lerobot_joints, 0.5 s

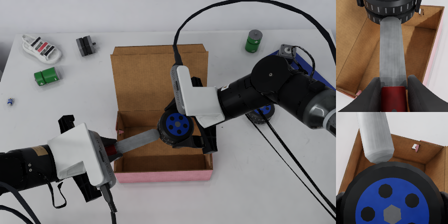R joints 27 97 -68 52 56 -106, 275 -2 169, 0 70 -71, 97 18 19, 70. L joints -21 56 -38 -42 41 72, 212 118 198, 44 -60 -66, -89 -40 -23, 21. Camera 5 1 706, 49 2 -87, 1 -100 -2
{"right_j1.pos": 26.9, "right_j2.pos": 96.6, "right_j3.pos": -68.1, "right_j4.pos": 51.9, "right_j5.pos": 55.7, "right_j6.pos": -106.1, "right_grip.pos": 79, "left_j1.pos": -21.2, "left_j2.pos": 55.5, "left_j3.pos": -38.3, "left_j4.pos": -41.6, "left_j5.pos": 40.6, "left_j6.pos": 72.2, "left_grip.pos": 24}

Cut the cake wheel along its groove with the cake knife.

{"right_j1.pos": 26.8, "right_j2.pos": 96.6, "right_j3.pos": -68.1, "right_j4.pos": 51.9, "right_j5.pos": 55.7, "right_j6.pos": -106.1, "right_grip.pos": 32, "left_j1.pos": -22.4, "left_j2.pos": 56.4, "left_j3.pos": -37.9, "left_j4.pos": -41.8, "left_j5.pos": 39.2, "left_j6.pos": 71.6, "left_grip.pos": 0}
